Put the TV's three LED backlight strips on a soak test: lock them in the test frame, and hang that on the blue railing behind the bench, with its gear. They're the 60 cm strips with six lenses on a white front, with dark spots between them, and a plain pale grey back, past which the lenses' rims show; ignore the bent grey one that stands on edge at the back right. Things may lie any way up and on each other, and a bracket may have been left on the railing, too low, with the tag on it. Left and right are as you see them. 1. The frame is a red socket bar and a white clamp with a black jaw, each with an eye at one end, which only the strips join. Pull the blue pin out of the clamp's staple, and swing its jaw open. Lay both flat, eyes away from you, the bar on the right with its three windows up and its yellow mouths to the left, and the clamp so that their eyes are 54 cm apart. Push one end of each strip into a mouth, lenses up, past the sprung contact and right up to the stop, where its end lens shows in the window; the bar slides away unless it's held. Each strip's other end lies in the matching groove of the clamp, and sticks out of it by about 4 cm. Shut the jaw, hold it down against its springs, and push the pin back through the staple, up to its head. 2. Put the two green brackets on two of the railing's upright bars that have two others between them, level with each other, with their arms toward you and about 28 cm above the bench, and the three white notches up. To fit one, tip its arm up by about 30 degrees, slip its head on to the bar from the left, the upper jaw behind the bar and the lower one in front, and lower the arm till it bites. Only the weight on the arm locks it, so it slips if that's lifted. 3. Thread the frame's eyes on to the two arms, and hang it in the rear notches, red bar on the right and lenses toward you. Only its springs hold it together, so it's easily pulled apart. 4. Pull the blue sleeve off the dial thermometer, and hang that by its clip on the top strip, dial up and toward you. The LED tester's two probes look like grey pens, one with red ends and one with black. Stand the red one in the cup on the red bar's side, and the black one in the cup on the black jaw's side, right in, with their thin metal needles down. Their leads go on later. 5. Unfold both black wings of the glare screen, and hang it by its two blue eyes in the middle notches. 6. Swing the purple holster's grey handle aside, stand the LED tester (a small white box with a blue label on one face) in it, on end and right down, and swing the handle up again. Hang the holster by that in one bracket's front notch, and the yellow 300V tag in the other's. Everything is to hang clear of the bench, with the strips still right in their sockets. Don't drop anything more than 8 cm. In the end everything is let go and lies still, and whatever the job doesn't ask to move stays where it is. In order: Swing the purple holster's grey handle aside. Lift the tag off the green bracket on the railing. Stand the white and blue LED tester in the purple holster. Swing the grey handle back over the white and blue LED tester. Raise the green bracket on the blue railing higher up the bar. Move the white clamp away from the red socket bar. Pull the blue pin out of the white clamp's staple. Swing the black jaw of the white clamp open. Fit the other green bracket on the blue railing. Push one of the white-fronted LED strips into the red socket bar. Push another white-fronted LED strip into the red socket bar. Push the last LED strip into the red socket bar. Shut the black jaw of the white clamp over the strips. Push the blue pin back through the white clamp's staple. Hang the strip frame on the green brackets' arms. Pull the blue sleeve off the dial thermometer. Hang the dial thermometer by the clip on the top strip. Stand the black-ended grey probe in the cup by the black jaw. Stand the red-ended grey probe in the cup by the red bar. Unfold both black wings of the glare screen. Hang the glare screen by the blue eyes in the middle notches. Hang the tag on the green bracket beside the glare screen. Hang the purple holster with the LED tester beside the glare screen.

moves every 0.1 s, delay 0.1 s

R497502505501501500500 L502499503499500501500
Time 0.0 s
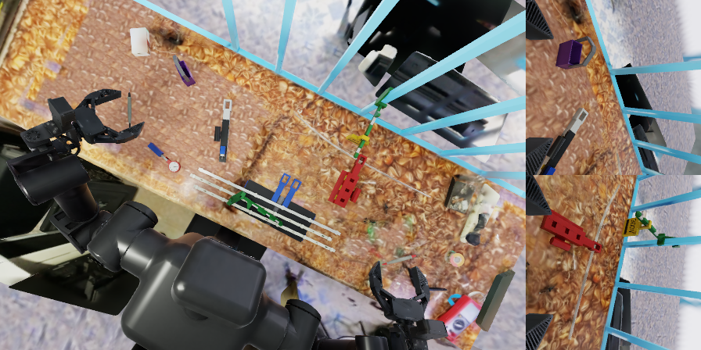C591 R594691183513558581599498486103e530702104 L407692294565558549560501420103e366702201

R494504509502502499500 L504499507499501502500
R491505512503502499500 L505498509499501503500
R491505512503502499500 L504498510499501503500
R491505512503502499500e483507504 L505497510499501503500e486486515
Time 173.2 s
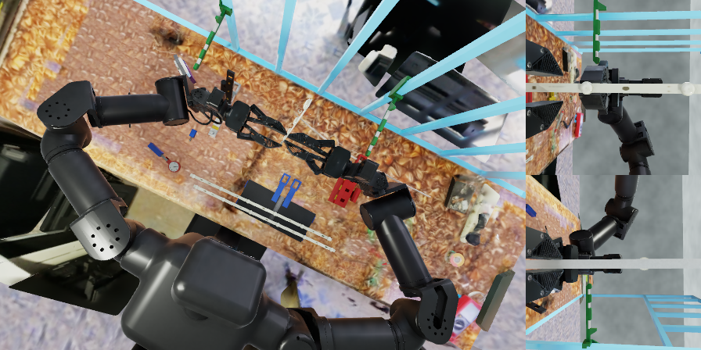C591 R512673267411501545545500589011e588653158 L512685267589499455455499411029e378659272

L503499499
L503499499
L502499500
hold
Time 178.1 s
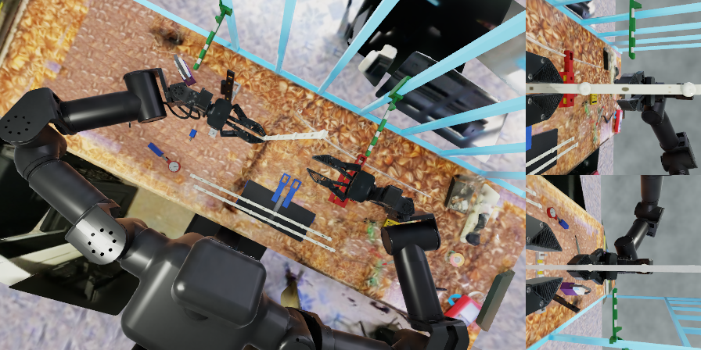C591 R529679251411514544545500589030e588650140 L498691269586526457455499411011e366652264

R506506495498500497527 L498502503502500503490
R508508493498500496527 L497505504503500505490
R511507493498500496520 L497505505503500505490
R511508493498500496507 L497504505503500505490
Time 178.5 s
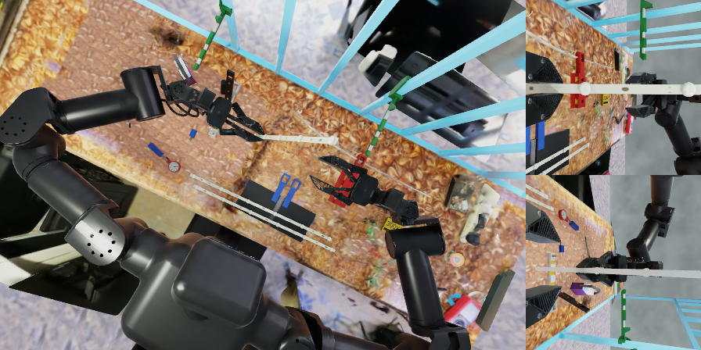C591 R532681248412519543544500590053e588649138 L497693271585532458455499411011e366651264

R512509493498501496500 L496505505503500505490
R512509493497501496500 L497504505503500505490
R507506495498500497500 L498503503502500503490
R507505496499500497520 L499502503503500503490
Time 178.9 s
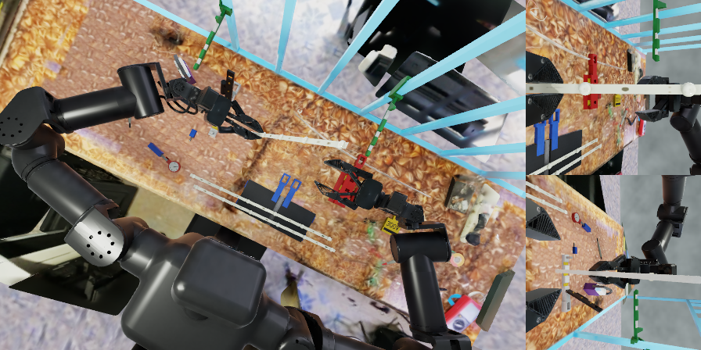C591 R536685246413525543544500590056e587648135 L495696273582540459456499410011e366650264

R510508495498500496520 L498505503503500505490
R513509494497501495515 L498505504503500506490
R512509494498501495506 L498505504503501505490
R511508494498500496500 L498505504503501505490
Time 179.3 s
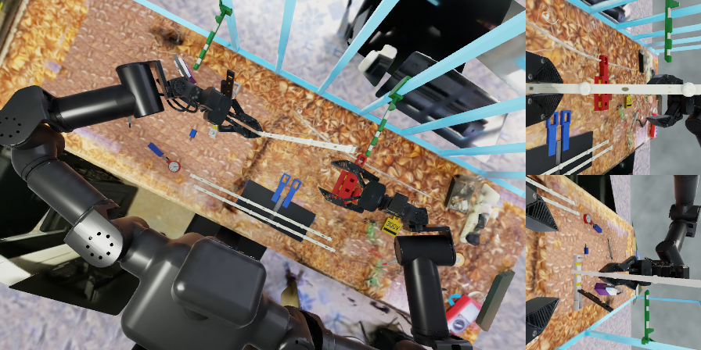C591 R540688243415533542545500590076e587648133 L494699274579548460455499411011e366649265

R511509494497500496500 L498506505503500505490
R512510494497501495500 L498505506504500505490
R512509494498501495500 L498505505503500505490
R511509494498500496500 L498505504503500505490
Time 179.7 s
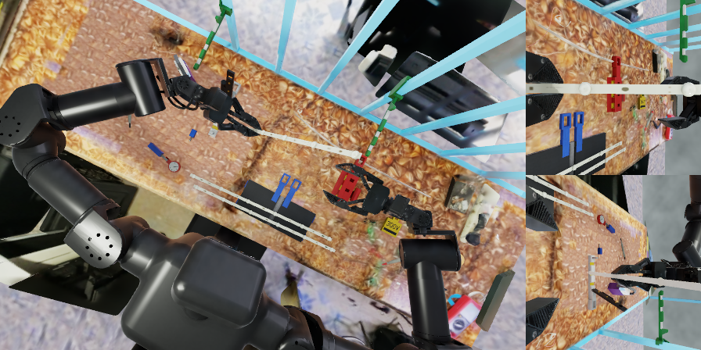C591 R544692241418540541545500590076e586647132 L493702276575555463456500410011e367649266

R512509494498500496500 L498506504503500506490
R512510494497500495500 L498506504503501506490
R511509495497500495500 L499504503503501505490e504504503
R511508496498501496500 L499505505503500505490e504504503
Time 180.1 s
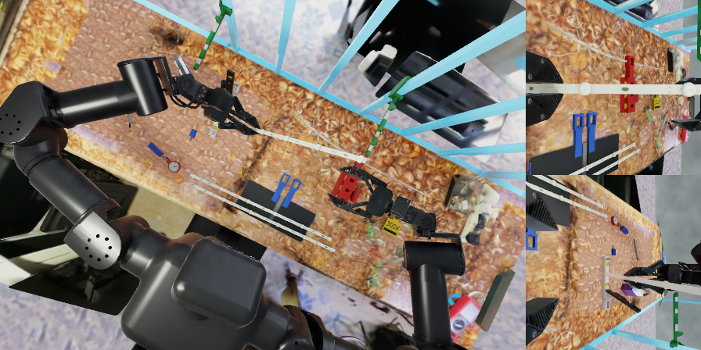C591 R548695238420546539544500590076e586647131 L492704278570562465455500411011e369648267

R512508495498501496500 L498508502503500505490
R512510494498500495500 L497509502503500506490
R512510495498500495500 L498506504503500506490
R512510495497501496500 L499506504503500505490
